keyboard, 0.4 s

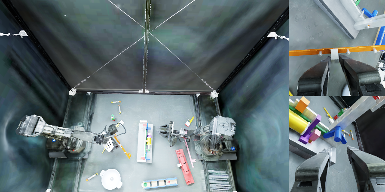R 121 1140 310, -96 20 20, -2 -76 65, 24. L -145 1118 197, 64 77 -3, 53 -47 -70, 12. Camera 1244, 2 89 45, 100 -2 0

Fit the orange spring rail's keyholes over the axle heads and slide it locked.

R> a1 L> d19 r7 w18 i10 e8 l10 x12
